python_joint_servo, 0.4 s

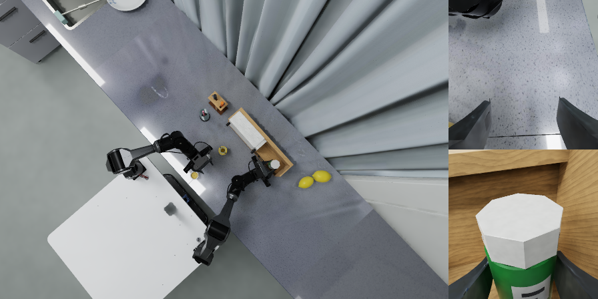R joints 23 125 -83 65 -40 -45, 570 -187 52, 94 -25 -24, -25 -97 0, 44. L joints -19 97 -80 -47 66 81, 312 25 112, 3 -71 -70, -100 -4 0, 55. Camera 358 -55 1299, 6 7 -100, 75 -66 0
right.servo_j([0.401, 2.180, -1.453, 1.142, -0.700, -0.781])
right.gripper.move(0.044)
left.servo_j([-0.339, 1.700, -1.403, -0.814, 1.151, 1.407])
left.gripper.move(0.055)

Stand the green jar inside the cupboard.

right.servo_j([0.372, 2.236, -1.539, 1.168, -0.663, -0.820])
right.gripper.move(0.000)
